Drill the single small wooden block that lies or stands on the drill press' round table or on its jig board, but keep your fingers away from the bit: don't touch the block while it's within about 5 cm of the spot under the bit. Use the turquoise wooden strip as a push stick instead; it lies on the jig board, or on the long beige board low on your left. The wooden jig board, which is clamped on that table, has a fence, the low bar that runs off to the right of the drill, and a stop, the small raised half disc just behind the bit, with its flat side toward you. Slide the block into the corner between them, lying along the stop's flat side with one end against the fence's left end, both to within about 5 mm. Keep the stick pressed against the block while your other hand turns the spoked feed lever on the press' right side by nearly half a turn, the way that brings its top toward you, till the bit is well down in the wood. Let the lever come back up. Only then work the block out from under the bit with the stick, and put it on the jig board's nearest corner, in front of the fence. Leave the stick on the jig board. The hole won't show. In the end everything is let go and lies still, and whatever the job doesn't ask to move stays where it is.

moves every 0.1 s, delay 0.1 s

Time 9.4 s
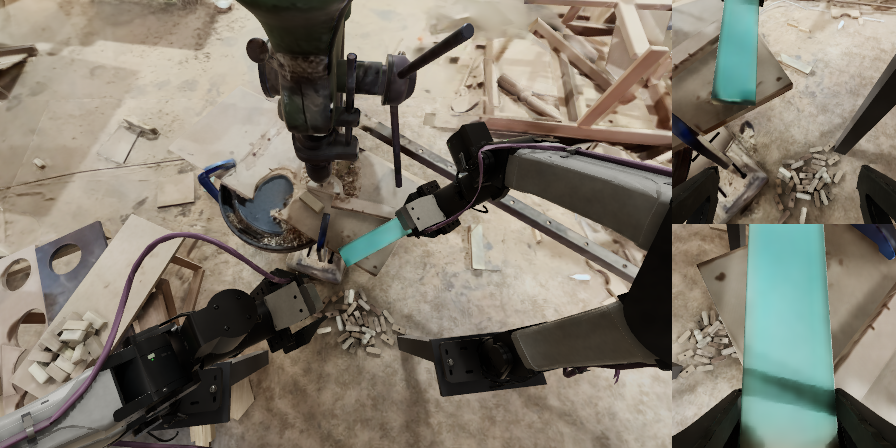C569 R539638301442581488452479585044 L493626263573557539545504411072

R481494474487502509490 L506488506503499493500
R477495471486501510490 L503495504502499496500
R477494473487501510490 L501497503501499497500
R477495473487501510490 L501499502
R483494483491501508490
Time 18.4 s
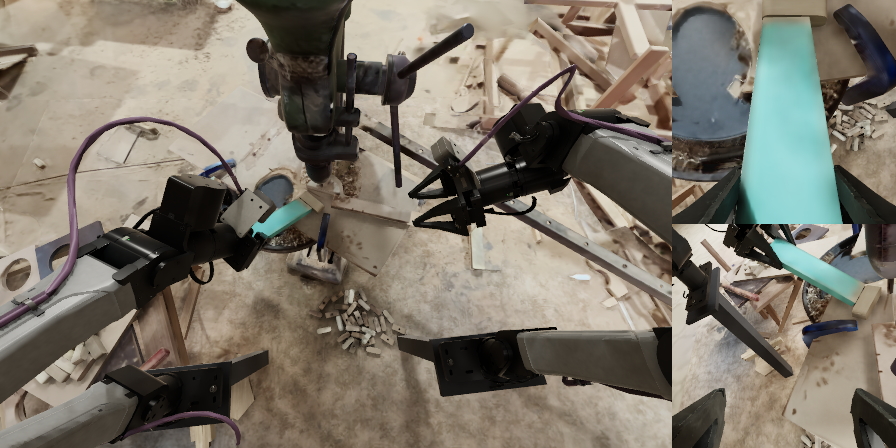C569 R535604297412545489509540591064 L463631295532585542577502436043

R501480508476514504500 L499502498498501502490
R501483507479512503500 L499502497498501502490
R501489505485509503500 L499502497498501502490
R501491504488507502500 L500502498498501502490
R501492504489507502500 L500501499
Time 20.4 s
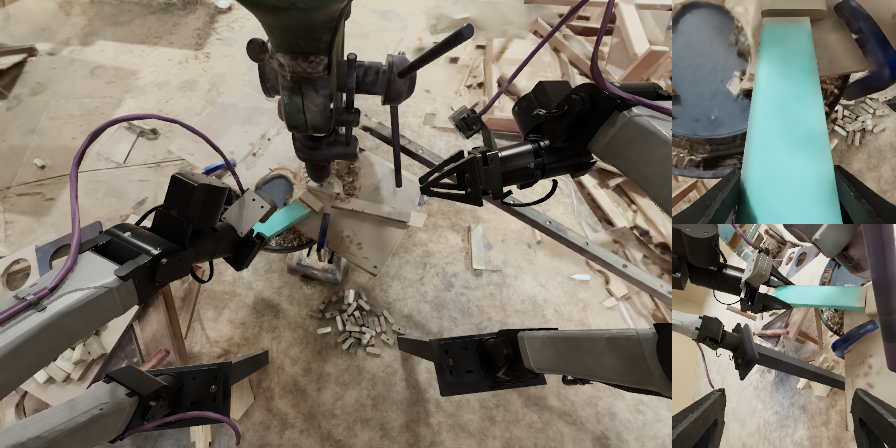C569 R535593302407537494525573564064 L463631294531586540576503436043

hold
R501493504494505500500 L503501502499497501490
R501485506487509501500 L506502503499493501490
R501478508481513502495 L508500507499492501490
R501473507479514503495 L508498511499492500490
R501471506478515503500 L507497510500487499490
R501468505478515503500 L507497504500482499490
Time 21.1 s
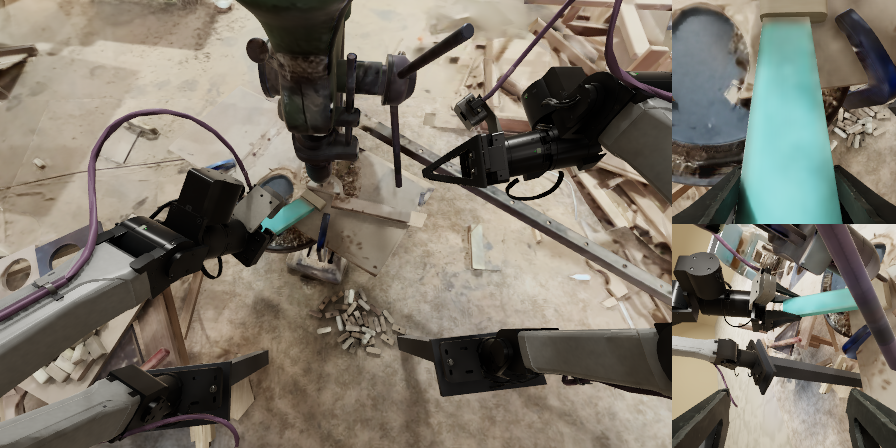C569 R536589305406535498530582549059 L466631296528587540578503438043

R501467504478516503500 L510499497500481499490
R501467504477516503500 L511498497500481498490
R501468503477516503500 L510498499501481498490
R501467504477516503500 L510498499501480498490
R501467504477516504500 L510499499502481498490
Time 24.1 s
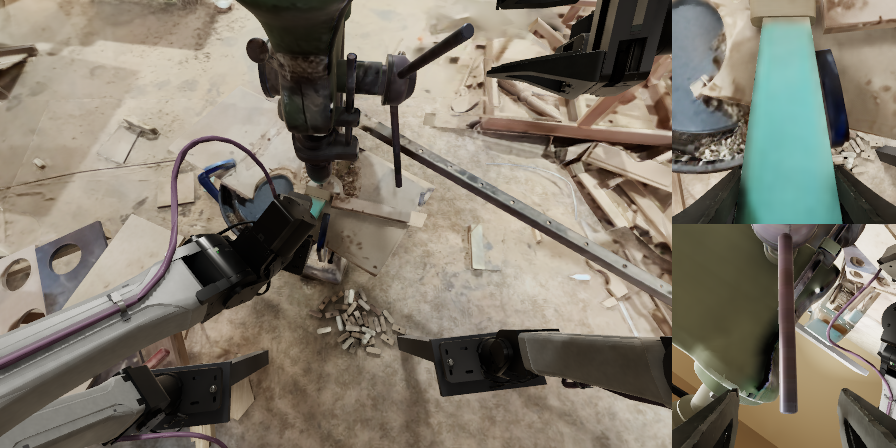C569 R538541312413540530498559419050 L481631293514585550595503469043

R500503503502501496500
R500503503502501497500
R501502502
hold
hold
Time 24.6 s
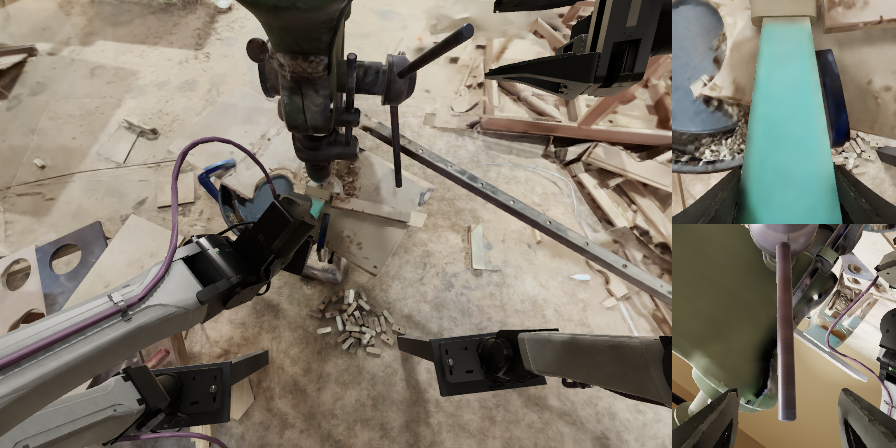C569 R538542313415542531499558419050 L481631293514585550595503469043

hold
hold
hold
hold
hold
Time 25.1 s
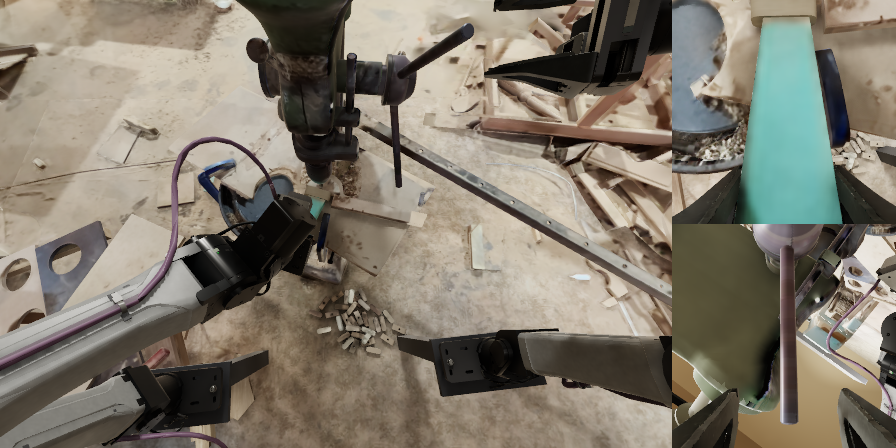C569 R538543313415543532499559420050 L481631293514585550595503469043

R499499498
R499498498
R499498498
R500498498
R500498498
R500498498 L498498492501502500490
R500498499 L496496484502503500490
L482495488501505500490
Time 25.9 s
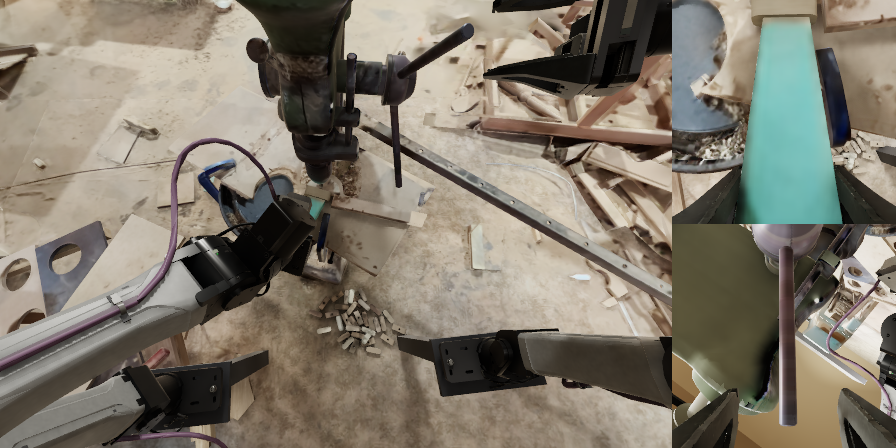C569 R538543313415543532500560420050 L481631292514585551595503469043

L471494498500507500490
L462496507499506500490
L460499510499505501490
L475500504498507500490
L486500508498506500490
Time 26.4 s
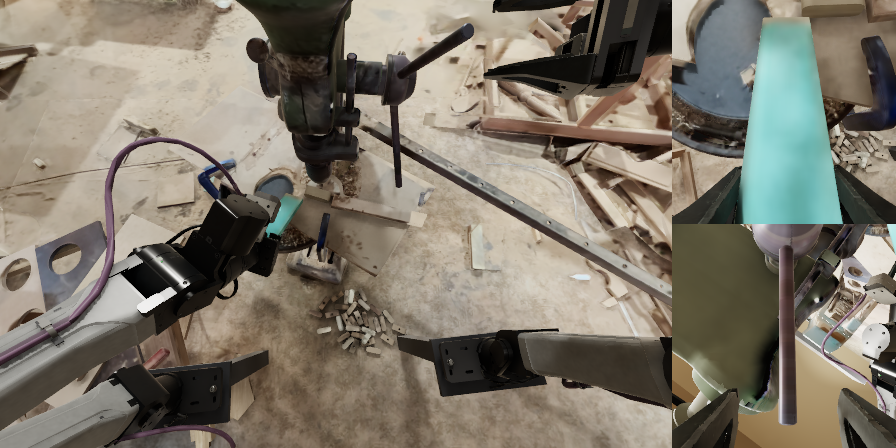C569 R538543313415543532500560420050 L466629293514584552595504468043

L493500512497505499490
L496500511497504499490
L503499515497503499490
L509497517498503498490
L510496518498502498490
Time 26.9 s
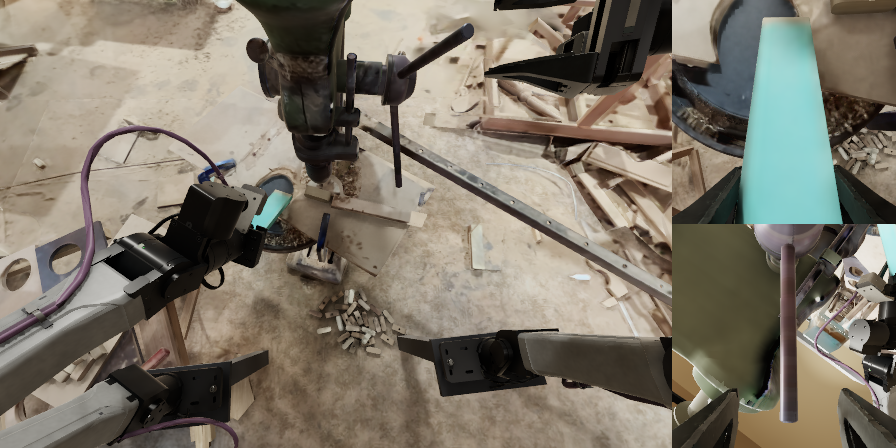C569 R538542313415542532500560420050 L461630296513585550594505467043

L507497516
L507497513498501498490
L509498508
L512499504498502498490
L514500501498502498490
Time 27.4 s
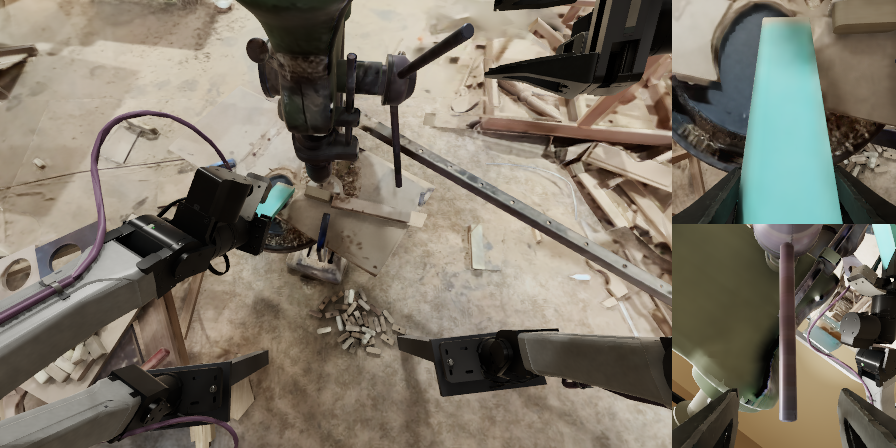C569 R538542313415542532500560420050 L462630301513586550594505467043

L514500501498502498490
L513499502
L509498503
L507498503
L507497503
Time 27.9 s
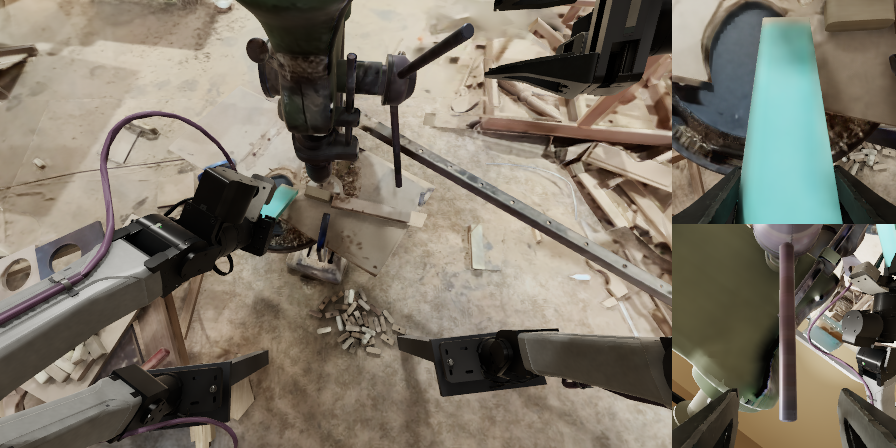C569 R538542313415542532500560420050 L464631301513586549594505466043

L507497503
L507497503
L506499502
L504501499
L502502498
L501501498
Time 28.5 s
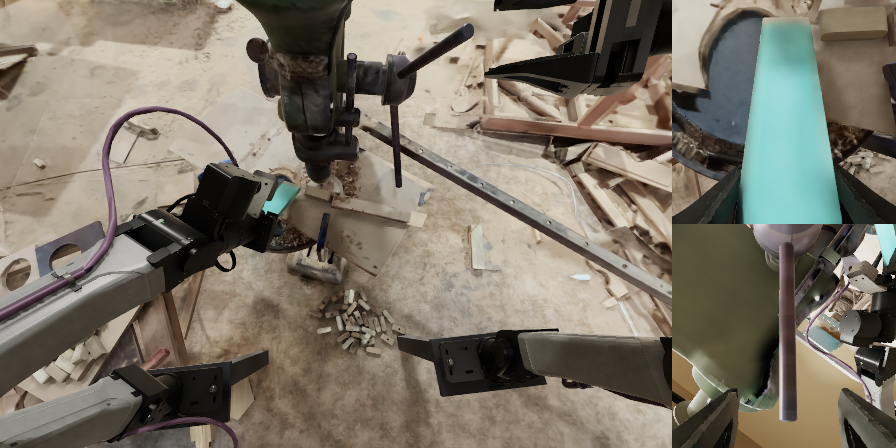C569 R538542313415542532500560420050 L465630302515586549594503466043

hold
hold
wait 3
L503500500500499500490
L505500500500498500490
L508500499
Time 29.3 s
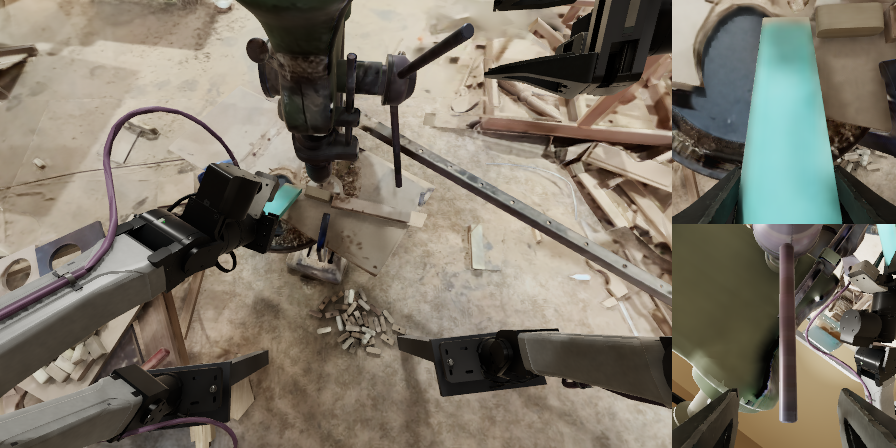C569 R538542313415542532500560420050 L466630301515586548594502466043

L507500499
L507500499
L507500499501499501490
L504500499
L502500500
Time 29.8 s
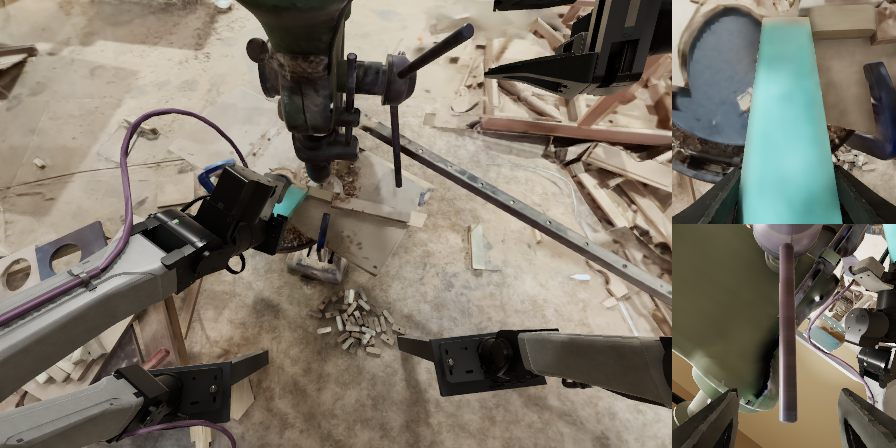C569 R538542313415542532500560420050 L470630300515586548594502467043

L495499500502500500490
L489498500
L485497486504498499490
L483495472506497498490
L495495468506497498490
L510495475506496498490
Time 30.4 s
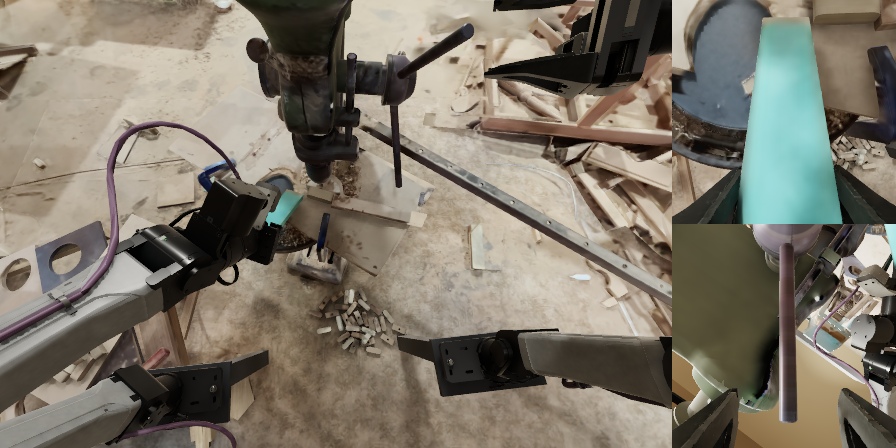C569 R538542313415542532500560420050 L467630295516585550595502468043

L521499486503497500490
L519504493502496501490
L514504500502495501490
L512500504503495501490
L511496505503496500490
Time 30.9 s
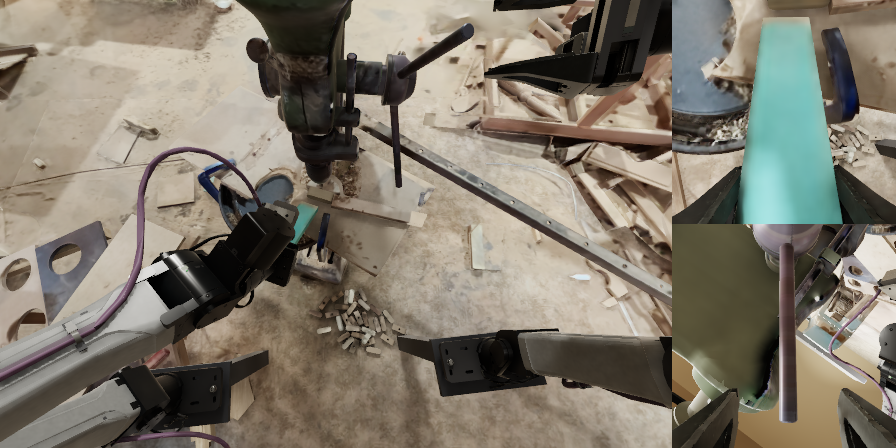C569 R538542313415542532500560420050 L476630288517585550594501466043

L508495505504496500490
L503499507502497501490
L499502509501497502490
L499504511500498502490
L500504510
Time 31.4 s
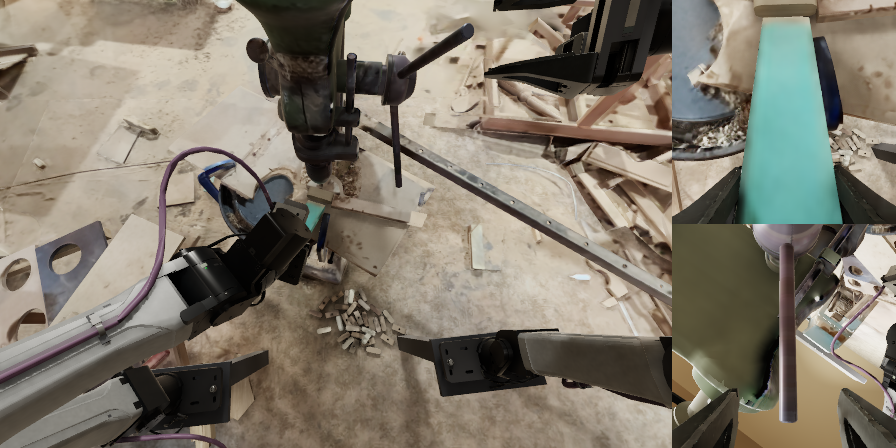C569 R538542313415542532500560420050 L480630289516585550595501467043

L500504510500500501490
L499502508
L499500507
L499498506
L499498506
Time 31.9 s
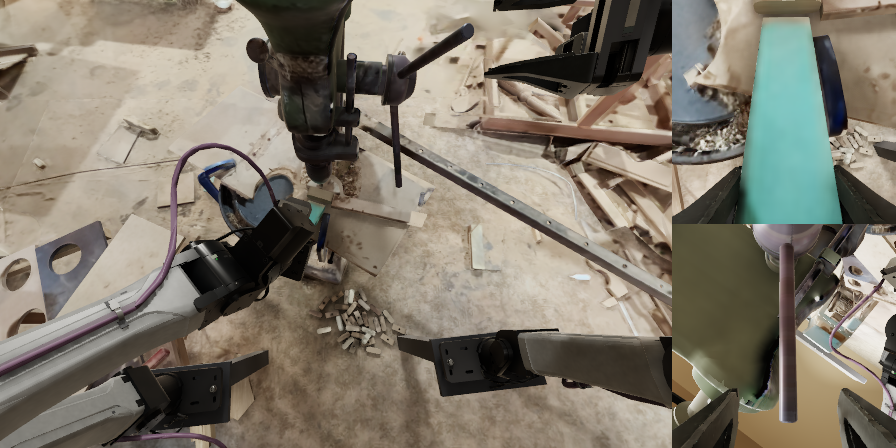C569 R538542313415542532500560420050 L481632290515586549595502468043

L499497506
L499498506
L499498505
L500499503
hold
hold
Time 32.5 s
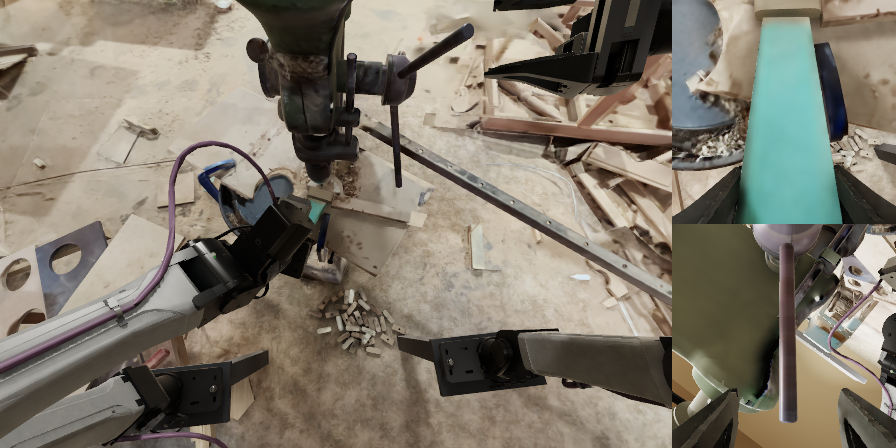C569 R538542313415542532500560420050 L481632291516585550595502468043

hold
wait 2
R491502508501502500500 L501499502
R483504515503503501500 L502498503501500499490
R483505516503503500500 L502497504
R484505512504504500492 L503497504502500499490
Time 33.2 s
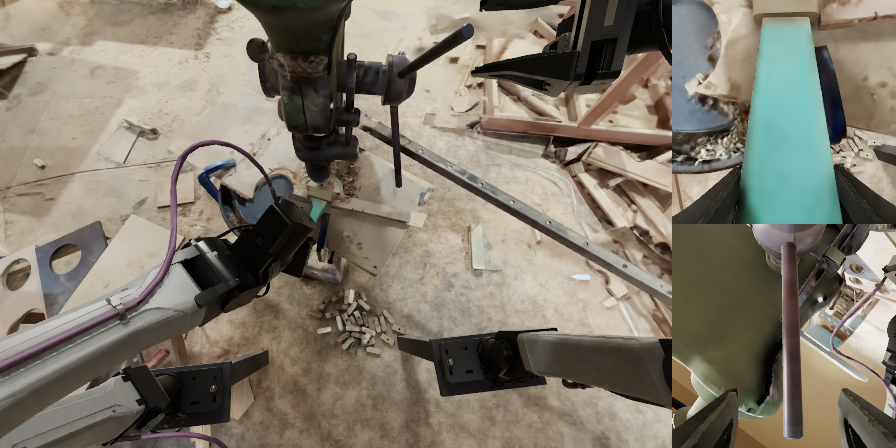C569 R536543315415542531499559419050 L481632292516585550595502467043

R487501509505504499492 L503496504502500498490
R486504506504503499500 L504496504
R489501505504502499500 L505496504503500498490
R492502502503502499489 L505495505503500498490
R494501500503501499489 L506495506503500497490
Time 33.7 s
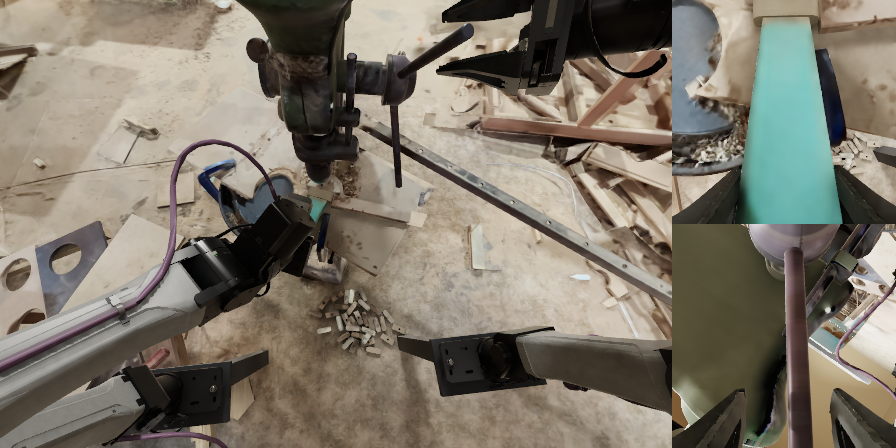C569 R529547318415542532499559419040 L481631292516585551595501467043

R493503498502501499494 L507494506503500497490
R493503497 L507494507504500497490
R493503497502500499500 L508494508504500496490
R495501497 L508493508504500496490
R498499498503501499481 L508493508504500496490
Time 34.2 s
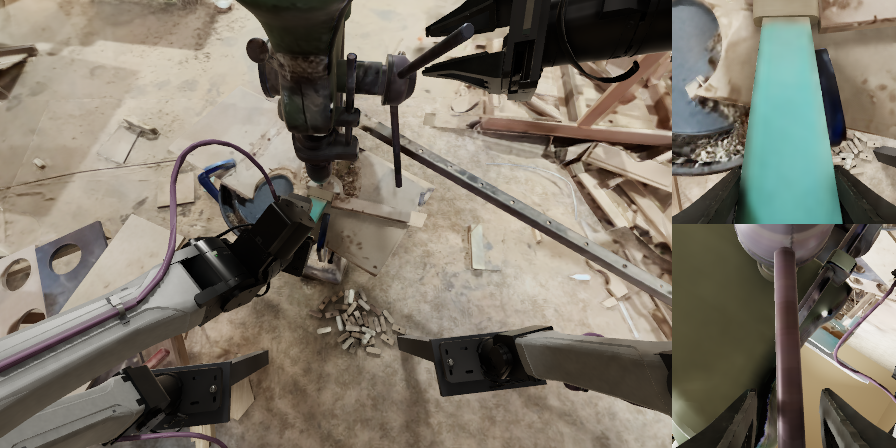C569 R525549318415542530499558418032 L481631292516585551595501467043

R499500498502501499481 L508493508504500496490
R500500498502501499490 L508493508504500496490
R500499498503501499500 L508493508504500496490
R500499498503501499500 L508493508504500496490
R500499499503501499500 L508494508504500496490
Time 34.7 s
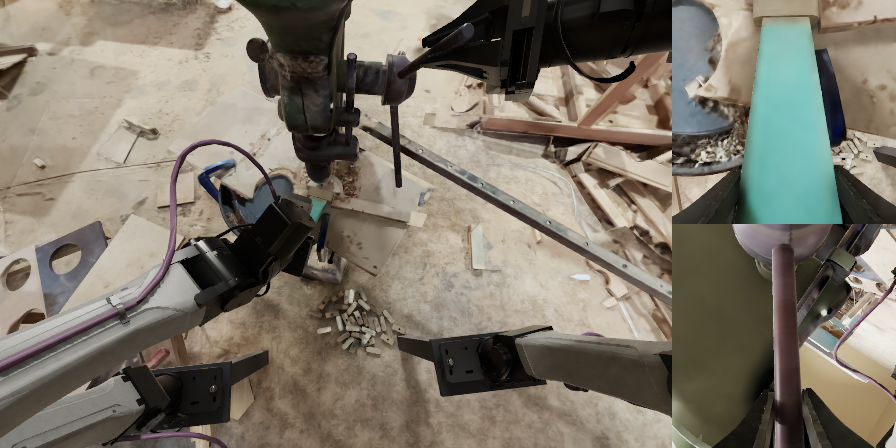C569 R525549318414542530500557418013 L481631292516585551595501467043

R500498498 L508494507504500496490
R500498498 L508494507504500496490
L508494507504500496490
L508494507504500496490
L508494507504500496490
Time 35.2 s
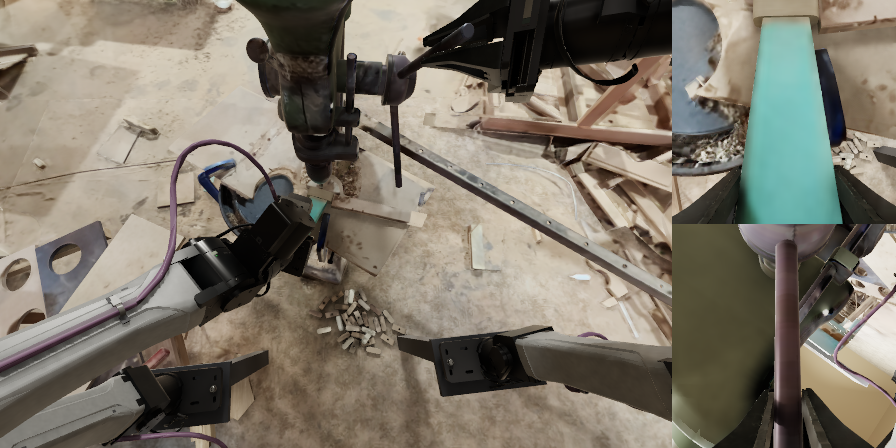C569 R525549318415542532500560420013 L481631292516585551595501467043

L507494507504500496490
L507494507504500496490
L508494507504500496490
L508494507504500496490
L507494507504500496490
L507494507504500496490
L507494507504500496490
L508494507504500496490
L508494507504500496490
L508494507504500496490
R500505495506497498500 L507494507504500496490
R499509489513494496500 L507494507504500496490
R499513484519491493500 L507494507504500496490
R499516480521489491500 L507494507504500496490
R499519480523488491500 L507494507504500496490
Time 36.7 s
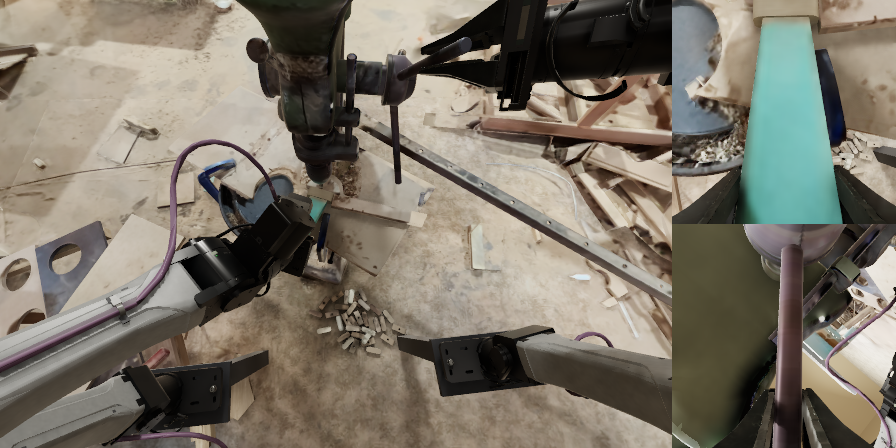C569 R525551316415540534505570429013 L481631292516585551595501467043

R499520480523487491500 L507494507504500496490
R499522481524487491500 L507494507504500496490
R499523482523487490500 L507494507504500496490
R499526483523487490500 L507494507504500496490
R499527485523487490500 L508494507504500496490
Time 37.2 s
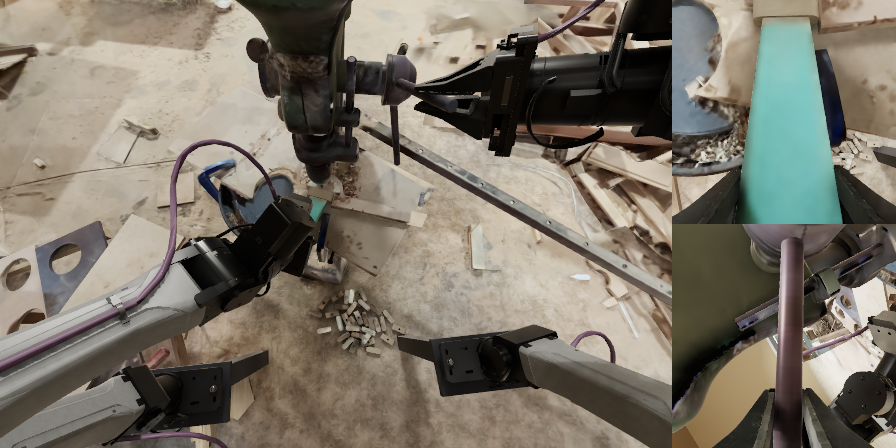C569 R524557310414537534520587455013 L481631292516585551595501467043

R499529487524488490500 L507494507504500496490
R500530488524488490500 L507494507504500496490
R500532491524488490500 L508494507504500496490
R501533493523488489500 L508494507504500496490
R501534496524489489500 L507494507504500496490
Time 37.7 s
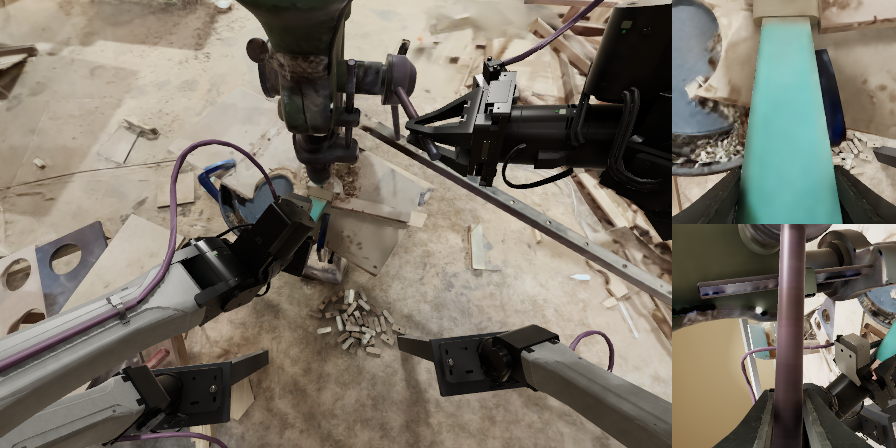C569 R524565305413535534531594484013 L481631292516585551595501467043

R502536498524489489500 L507494507504500496490
R502537501524490489500 L508494507504500496490
R503537503524490489500 L508494507504500496490
R504538507524491489500 L507494507504500496490
R505538509525491489500 L507494507504500496490
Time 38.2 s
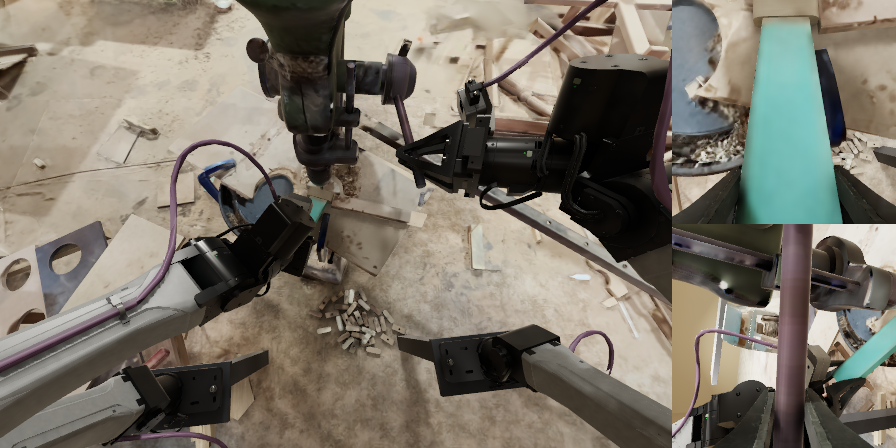C569 R523576303411533531540589521013 L481631292516585551595501467043

R505537512525491489500 L507494507504500496490
R506538515525491489500 L507494507504500496490
R506537519526491489500 L507494507504500496490
R507537522527492489500 L508494507504500496490
R508534525527493489500 L508494507504500496490
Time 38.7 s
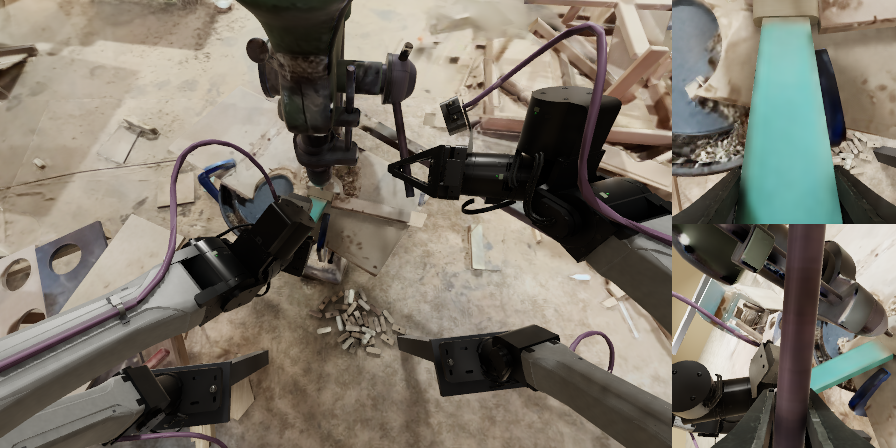C569 R522587306409531528542575552014 L481631292516585551595501467043

R509532528528493490500 L507494507504500496490
R510530531529494490500 L507494507504500496490
R511528534530495490500 L508494507504500496490
R512525536530496489500 L507494507504500496490
R512522538531497489500 L507494507504500496490
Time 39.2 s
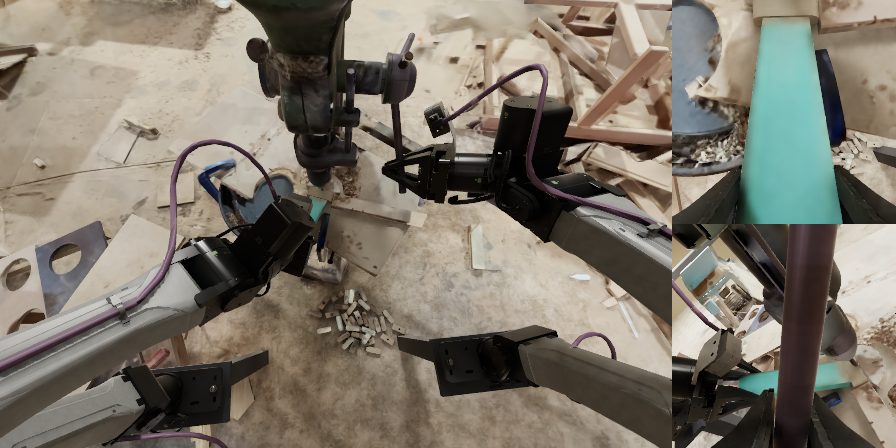C569 R522597312408529525537552577014 L481631292516585551595501467043

R513518541531497489500 L507494507504500496490
R514515543531497489500 L507494507504500496490
R514511544532497489500 L507494507504500496490
R515508545533497489500 L507494507504500496490
R515504547533498490500 L507494507504500496490
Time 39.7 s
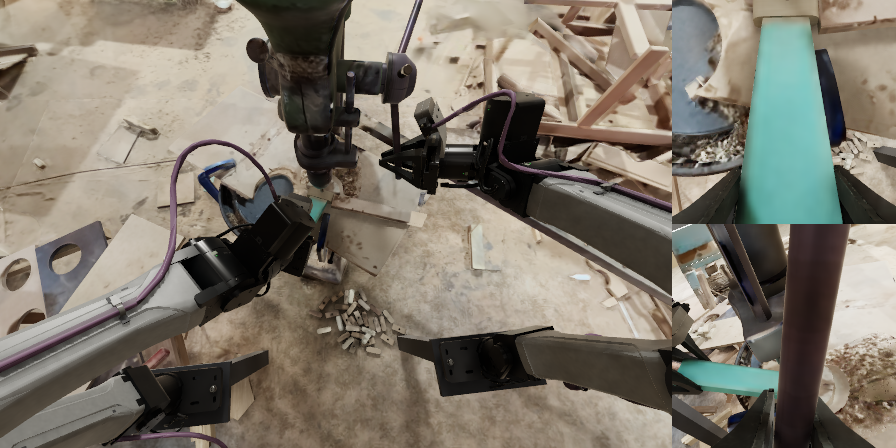C569 R523604321407529523530524592014 L481631292516585551595501467043

R515501548534498490500 L507494507504500496490
R516497549535498490500 L507494507504500496490
R516493550536498490500 L507494507504500497490
R516489550537498490500 L507494507504500496490
R516486549537498490500 L507494507504500496490
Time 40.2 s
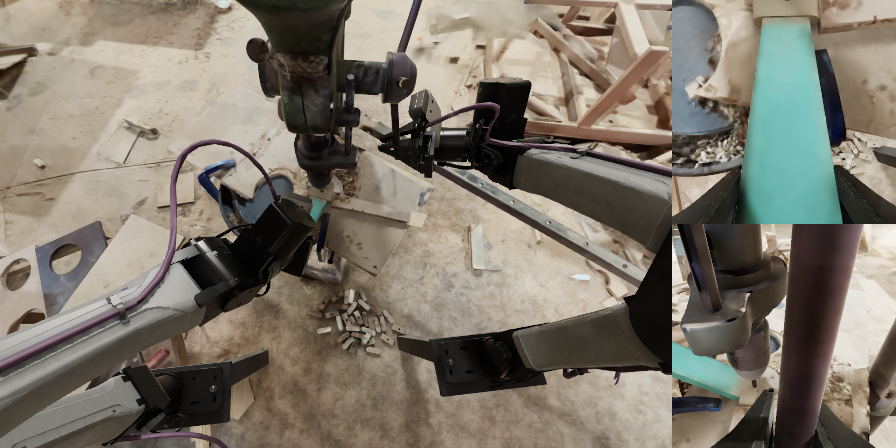C569 R524607332407528522521493597014 L481631292516585551595501467043

R515486540530500492500 L507494507504500496490
R515483538528501493500 L507494507504500496490
R515482536527501494500 L507494507504500496490
R515480537528500494500 L507494507504500496490
R515481533525501495500 L507494507504500496490
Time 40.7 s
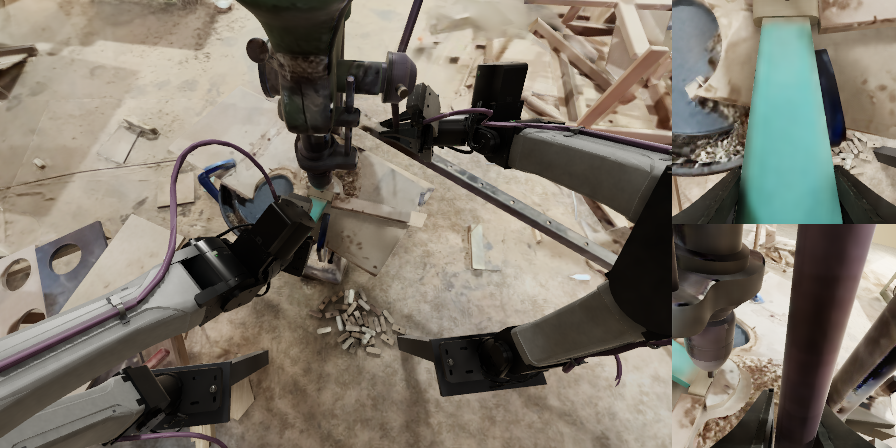C569 R524606340407529523514470594014 L481631292516585551595501467043

R515478536528500494500 L508494507504500496490
R516474539532499493500 L507494507504500496490
R515475536529500494500 L507494507504500496490
R515478529523501496500 L507494507504500496490
R514480522518502498500 L507494507504500496490
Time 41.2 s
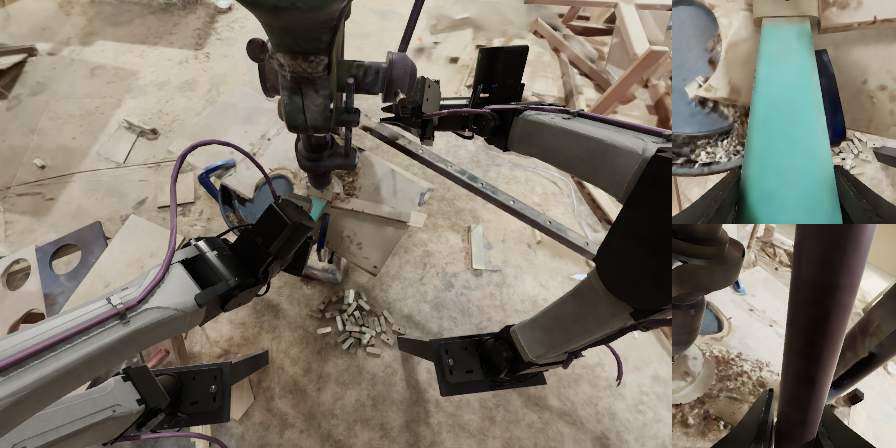C569 R525605346408529525508453588014 L481631292516585551595501467043

R514481521516503498500 L507494507504500496490
R514481521516503498500 L507494507504500496490
R514481521516503498500 L507494507504500496490
R513482519514503499500 L508494507504500496490
R511485514510503500500 L507494507504500496490
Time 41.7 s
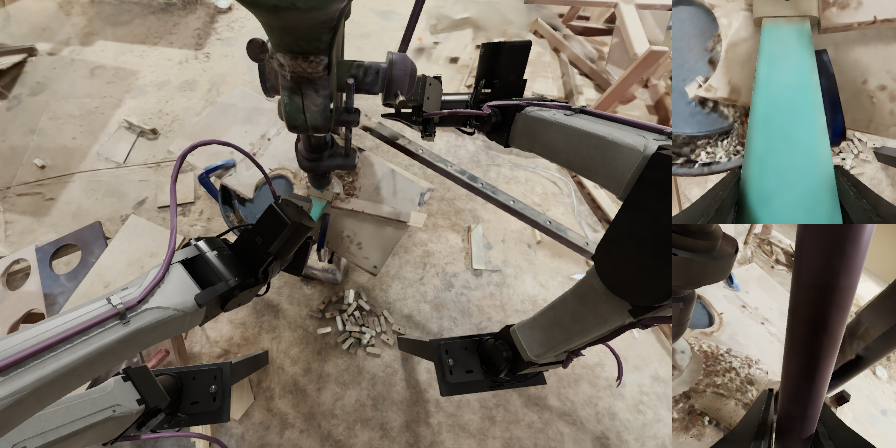C569 R526603348408529527507446584014 L481631292516585551595501467043

R506491509505502500500 L507494507504500496490
R501495505 L507494507504500496490
R500496504 L507494507504500496490
R500497503 L507494507504500497490
R499498502 L507494507504500496490
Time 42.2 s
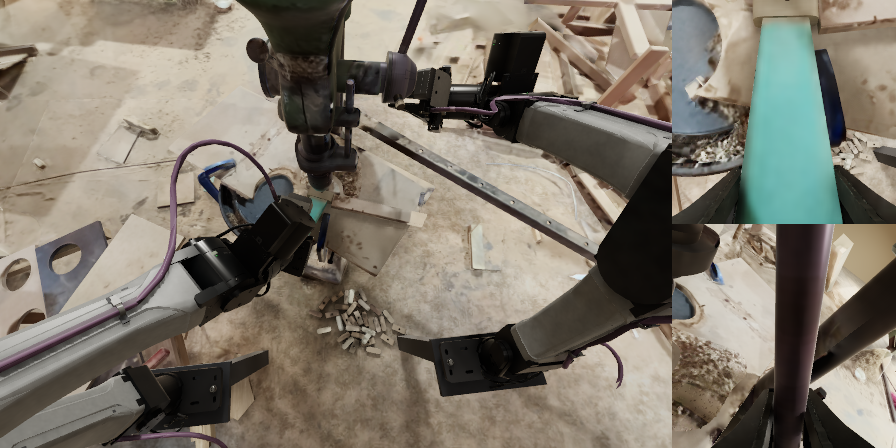C569 R529600351409527530508440579014 L481631292516585551595501467043

L507494507504500496490
L507494507504500497490
L507494507504500496490
L507494507504500496490
L507494507504500496490
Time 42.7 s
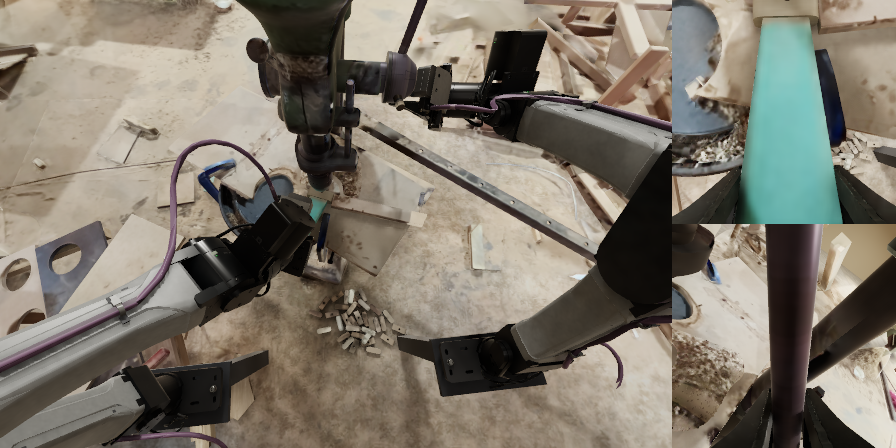C569 R529600352409527531509440579014 L481631292516585551595501467043

R498505491492502503500 L507494507504500496490
R498510484485504505500 L507494507504500496490
R497514475479506507500 L507494507504500497490
R496515469474507507500 L507494507504500497490
R496512467472508507500 L507494507504500496490
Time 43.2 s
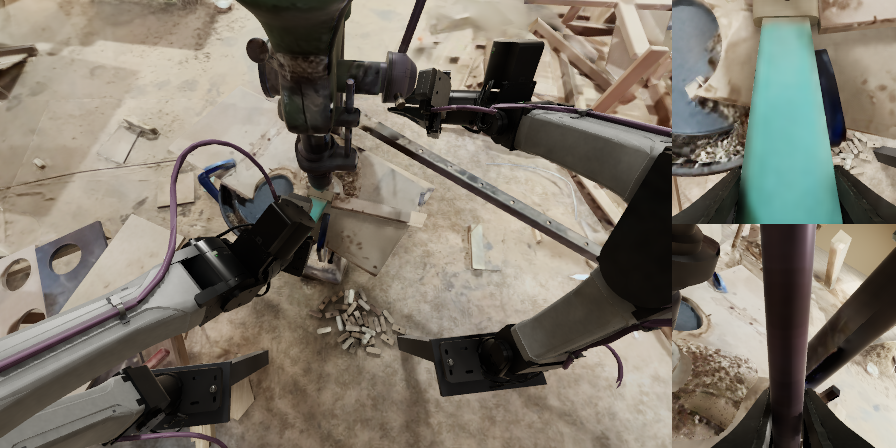C569 R528602348408526530514451586013 L481631292516585551595501467043

R496510468473508506500 L507494507504500496490
R496507466473509506500 L507494507504500496490
R496505466473509506500 L507494507504500496490
R496503466472509507500 L507494507504500496490
R496502466472509507500 L507494507504500496490
